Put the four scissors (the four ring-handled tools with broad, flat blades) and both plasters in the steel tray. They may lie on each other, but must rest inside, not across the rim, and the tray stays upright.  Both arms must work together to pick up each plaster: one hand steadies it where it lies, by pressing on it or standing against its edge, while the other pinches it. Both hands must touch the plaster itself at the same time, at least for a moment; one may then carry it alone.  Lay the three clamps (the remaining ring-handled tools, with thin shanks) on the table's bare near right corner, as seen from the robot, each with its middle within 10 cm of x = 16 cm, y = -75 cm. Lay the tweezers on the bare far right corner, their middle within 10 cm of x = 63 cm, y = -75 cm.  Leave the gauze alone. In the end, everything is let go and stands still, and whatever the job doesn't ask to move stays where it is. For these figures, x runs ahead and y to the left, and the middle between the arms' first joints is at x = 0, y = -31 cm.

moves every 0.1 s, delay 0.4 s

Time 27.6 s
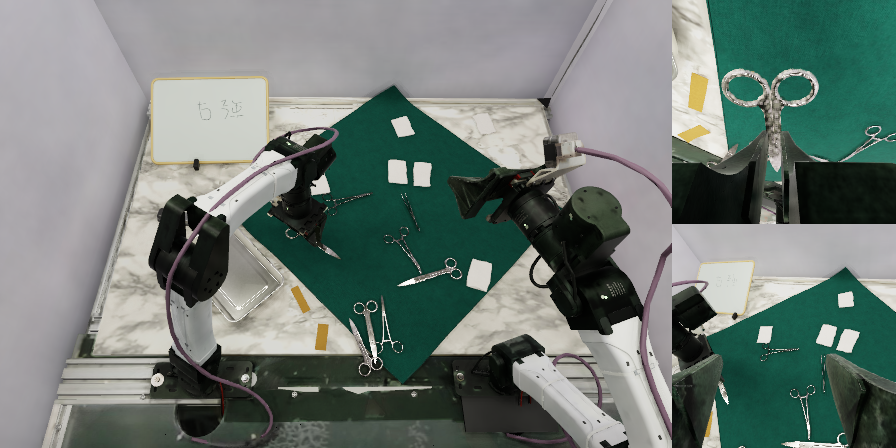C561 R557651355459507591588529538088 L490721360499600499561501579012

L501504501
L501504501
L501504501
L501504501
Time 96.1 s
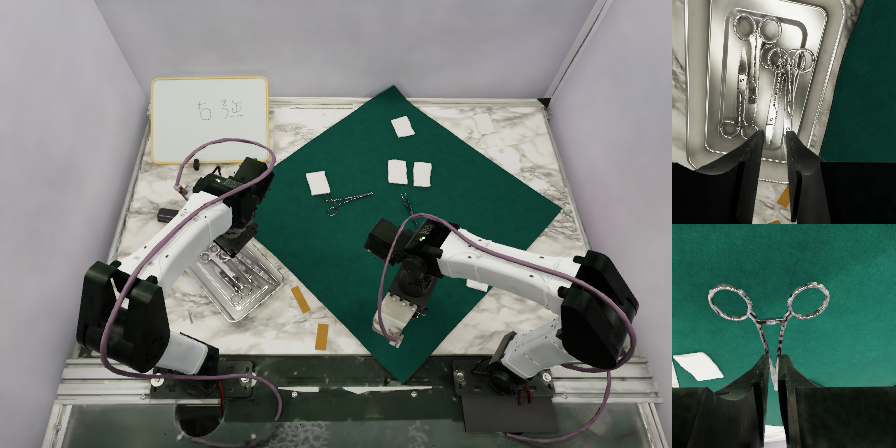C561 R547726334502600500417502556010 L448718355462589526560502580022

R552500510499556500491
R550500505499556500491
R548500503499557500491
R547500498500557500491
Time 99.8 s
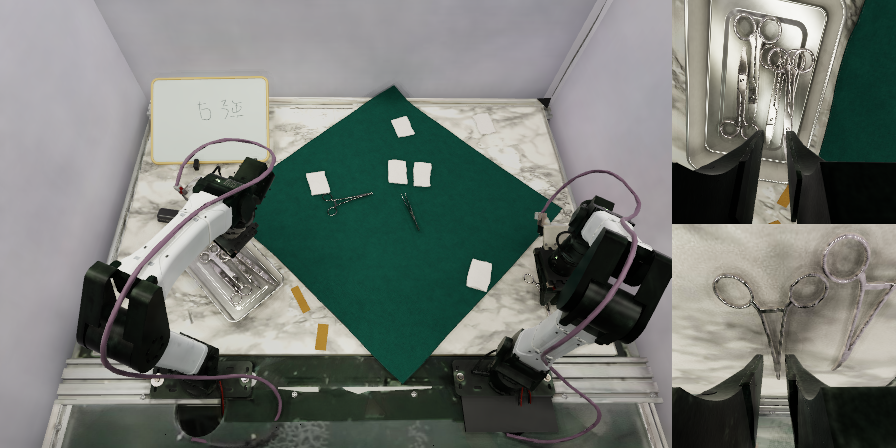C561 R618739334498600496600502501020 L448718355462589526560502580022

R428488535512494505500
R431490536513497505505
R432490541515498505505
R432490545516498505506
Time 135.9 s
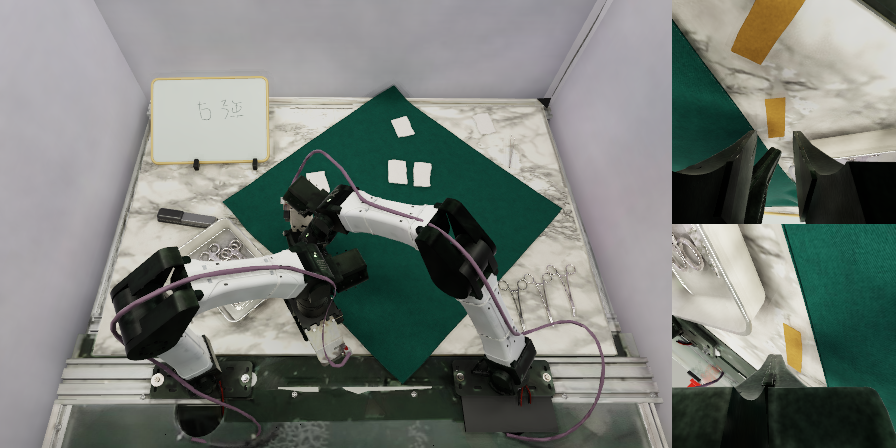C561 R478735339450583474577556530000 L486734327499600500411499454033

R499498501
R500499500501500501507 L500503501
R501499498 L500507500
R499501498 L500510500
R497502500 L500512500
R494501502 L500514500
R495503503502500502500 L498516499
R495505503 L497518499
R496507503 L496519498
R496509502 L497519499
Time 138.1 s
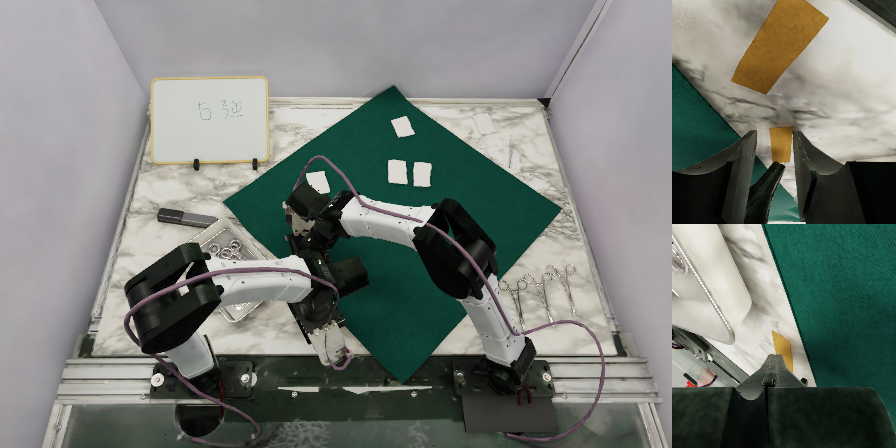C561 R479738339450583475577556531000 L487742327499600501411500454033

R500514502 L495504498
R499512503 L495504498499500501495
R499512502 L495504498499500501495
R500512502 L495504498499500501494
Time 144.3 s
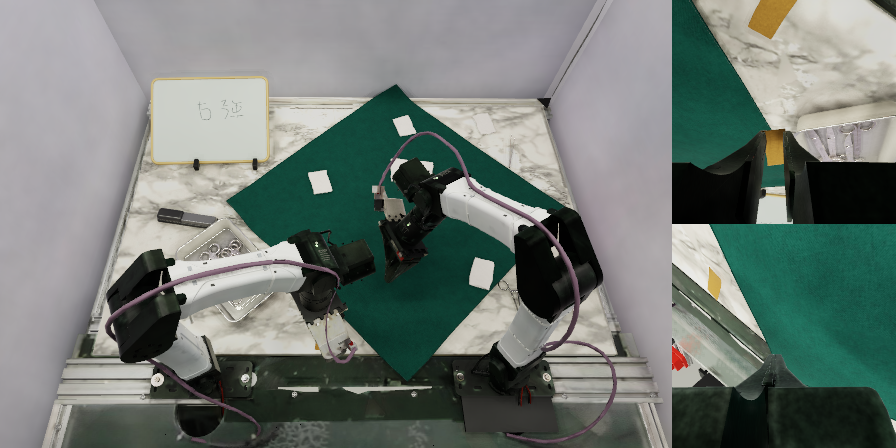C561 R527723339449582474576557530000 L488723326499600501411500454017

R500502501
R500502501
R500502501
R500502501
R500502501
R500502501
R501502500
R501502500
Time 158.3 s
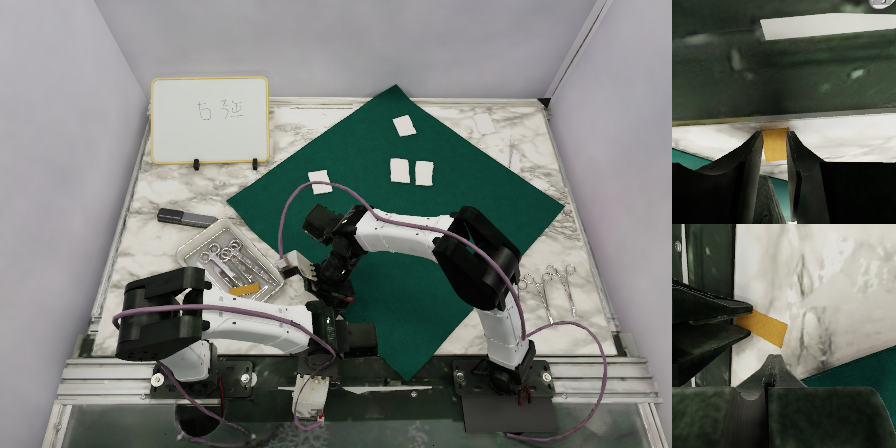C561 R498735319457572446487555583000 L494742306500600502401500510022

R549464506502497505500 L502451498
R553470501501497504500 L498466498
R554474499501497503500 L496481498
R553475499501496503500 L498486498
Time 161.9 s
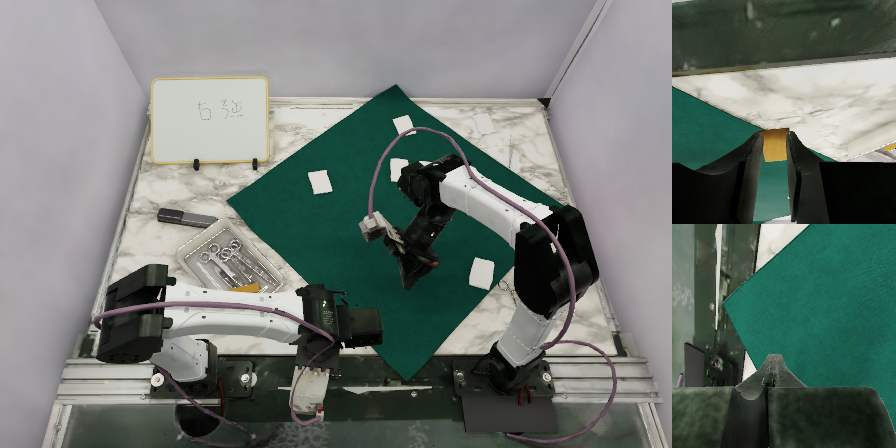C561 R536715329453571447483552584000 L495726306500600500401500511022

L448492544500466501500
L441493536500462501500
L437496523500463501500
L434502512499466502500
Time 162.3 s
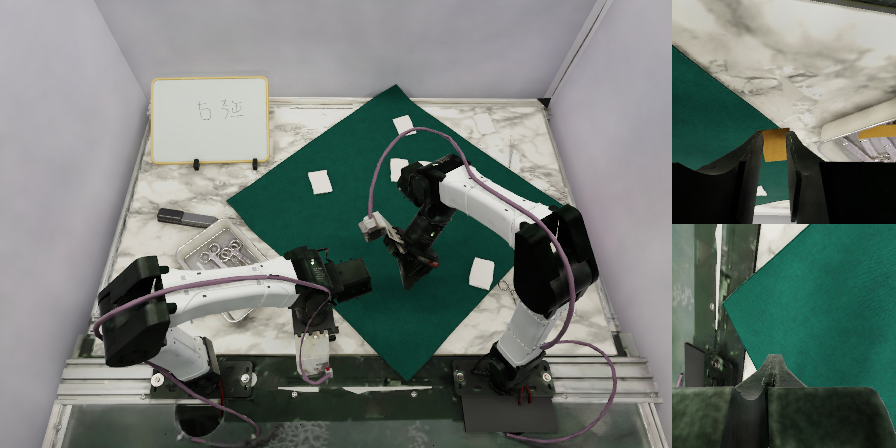C561 R536715329454571447483552584000 L488725324500600500402500482022

L447519500497477503500
L462532494497486503500
L481537491497495502500
L493536494
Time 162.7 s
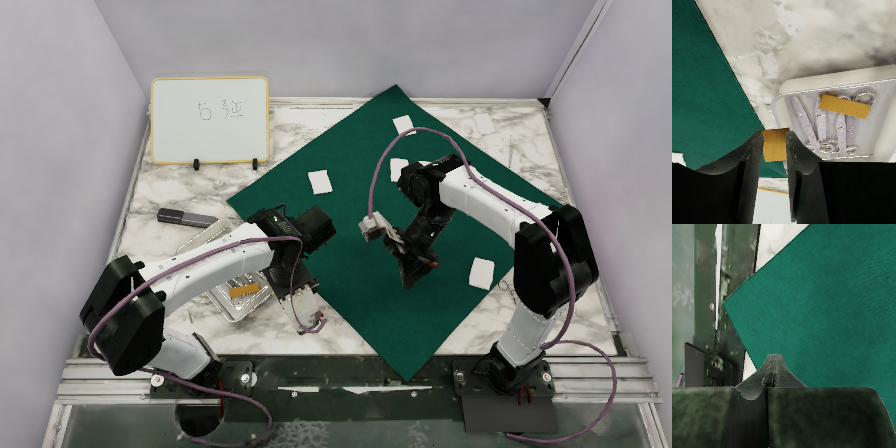C561 R536715329454571447483552584000 L472723339502600503416503446022

L498529498
L499527498
L498520497
L498514496
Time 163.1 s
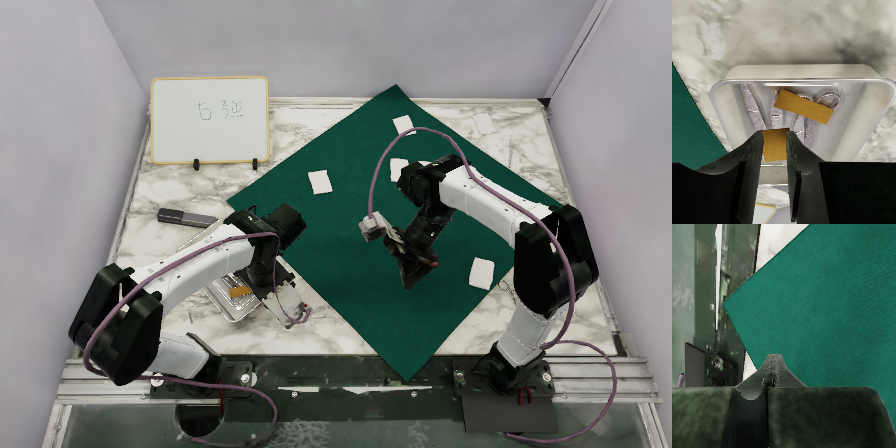C561 R536715329454571447483552584000 L460730339499600500426499433022

L497509495499500501514
L496508494498500501510
L495508492497500502508
L494508491497500502500
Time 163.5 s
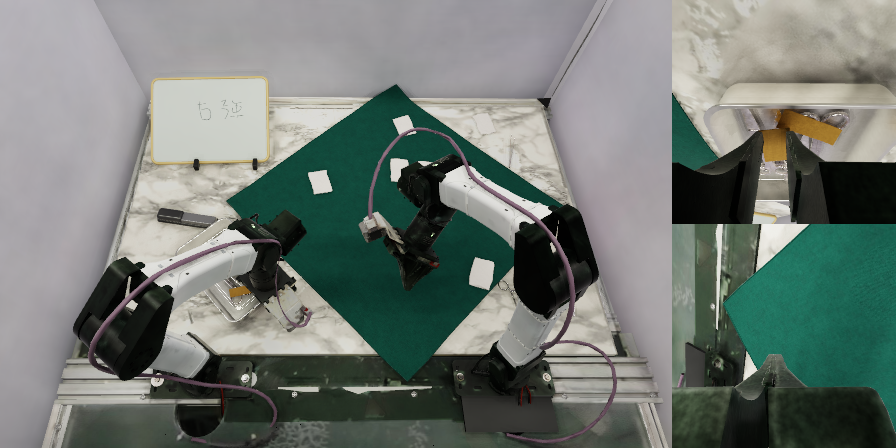C561 R536716329454571447483552584000 L461736340500600502426501432022

L494507492497500502500
L496505494
L499502498
hold
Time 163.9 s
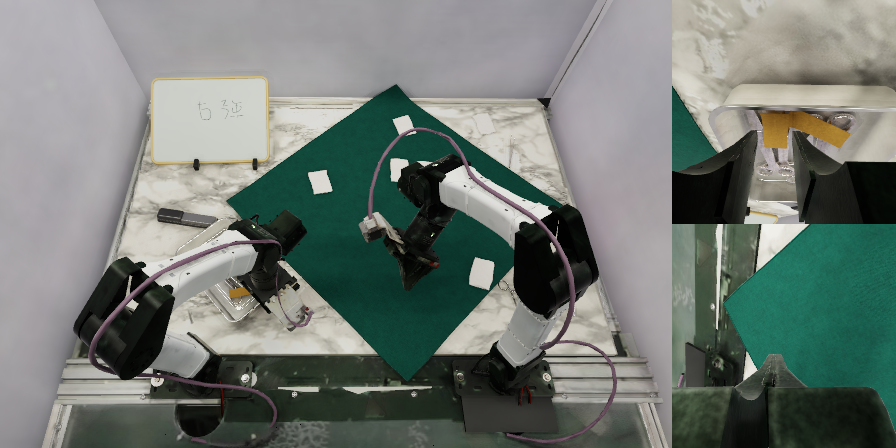C561 R536716329454571447483552584000 L461736340501600502426502432032

hold
hold
hold
L500477500
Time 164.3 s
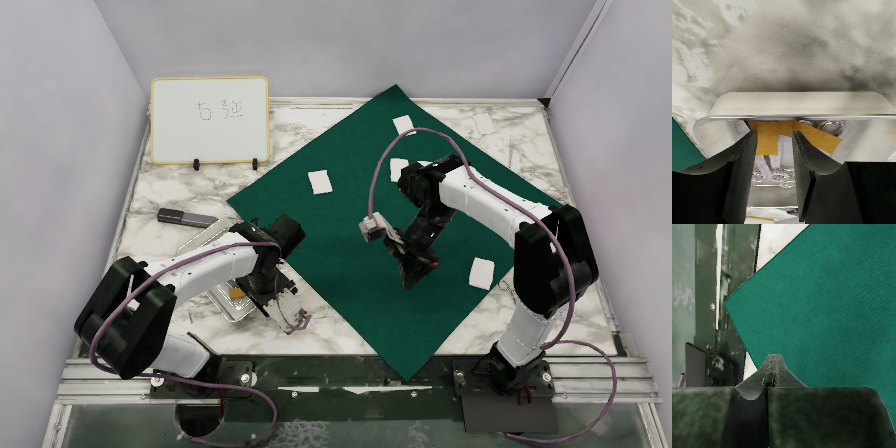C561 R536716329454571447483552584000 L460738338499600500426500432032

L499454500
L489440504500493500500
L479433509502487499500
L460445508500479500500
L449456505498475501500
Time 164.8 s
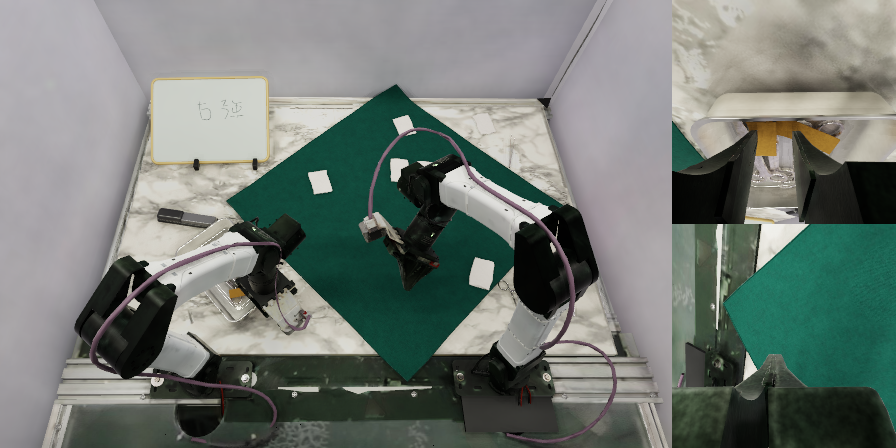C561 R536716329454571447483552584000 L460737338498600499426498432032

L454468503497477501500
L465475503498482501500
L482482500499491500500
L493487499500496500500
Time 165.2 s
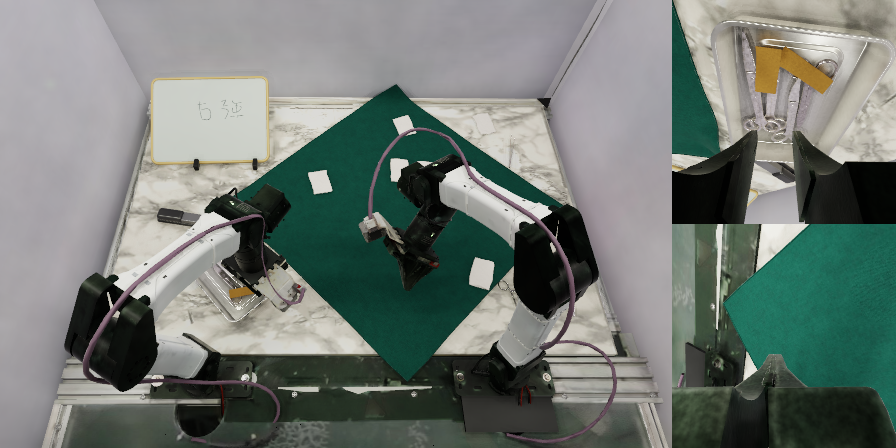C561 R536716329454571447483552584000 L456722343501600502434502425032

L499490499
L501490501
L501490502
L501490502
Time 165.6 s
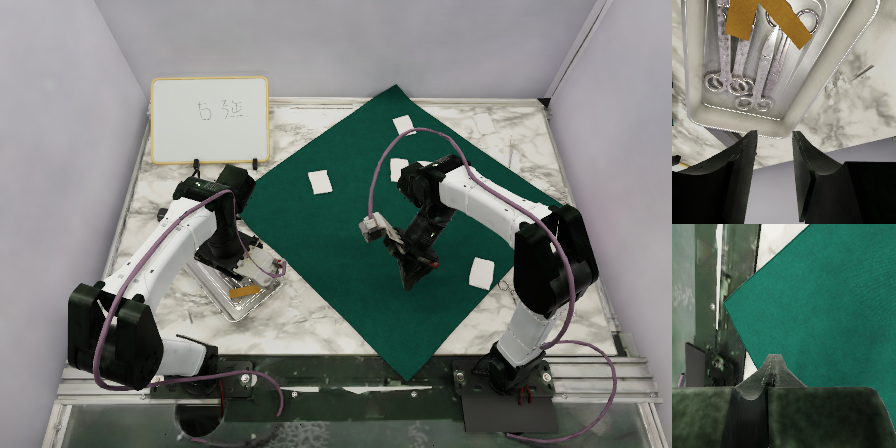C561 R536716329454571447483552584000 L443715344499600500453499412032

L501492502
L500495500
L500497499
hold
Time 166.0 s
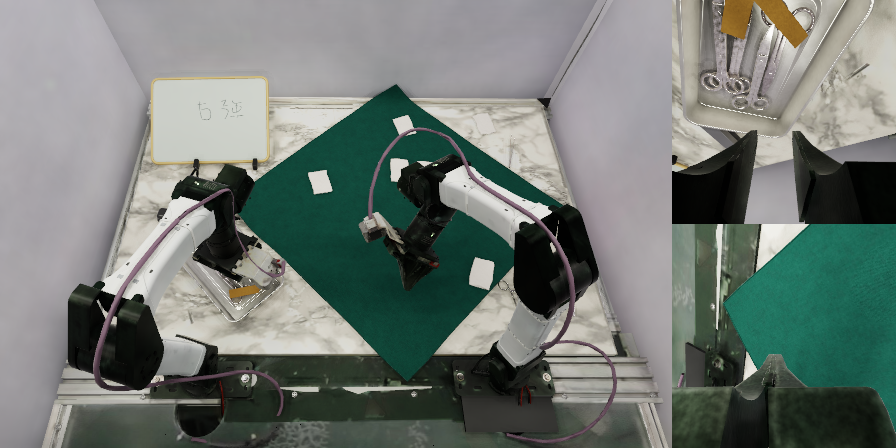C561 R536716329454571447483552584000 L442715344499600499454498411032

hold
hold
hold
hold
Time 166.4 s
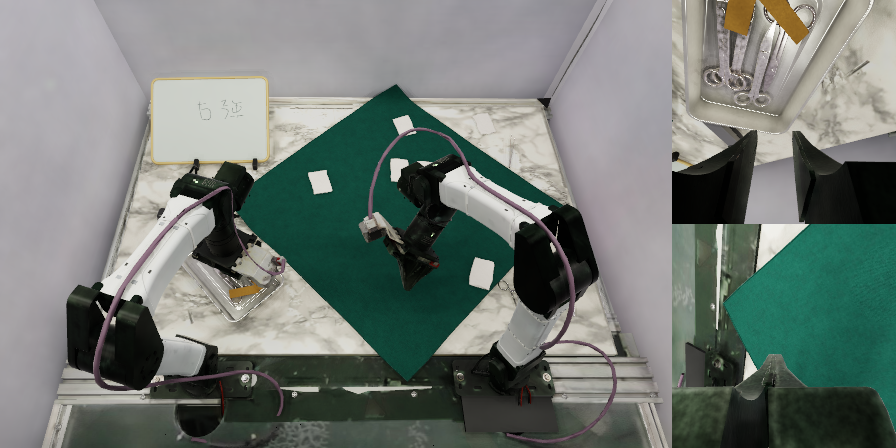C561 R536716329454571447483552584000 L442713344499600499454499411032

hold
hold
hold
hold
hold
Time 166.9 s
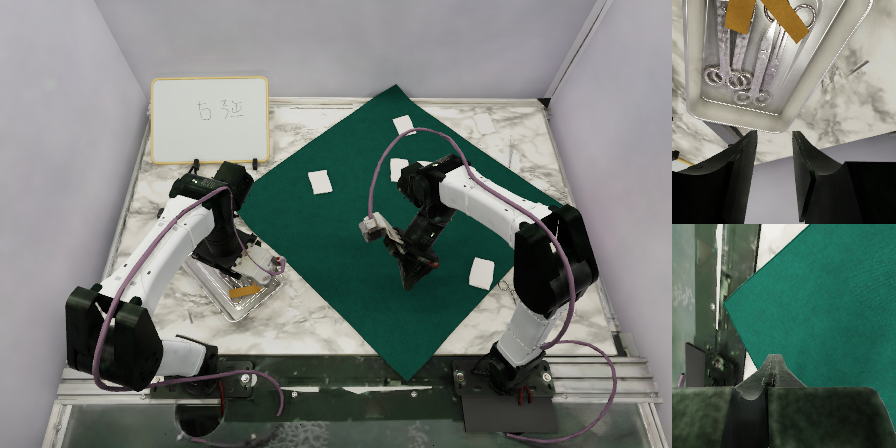C561 R536716329454571447483552584000 L442713344499600500454499411032

hold
hold
hold
hold
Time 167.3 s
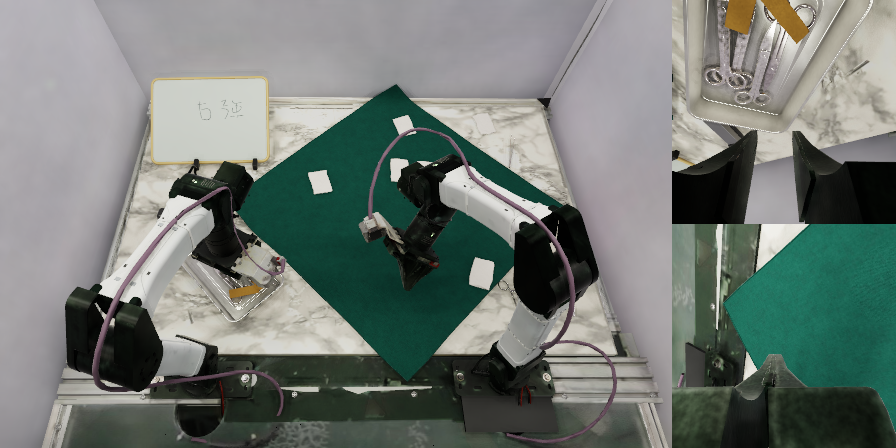C561 R536716329454571447483552584000 L442713344499600500454499411032

done
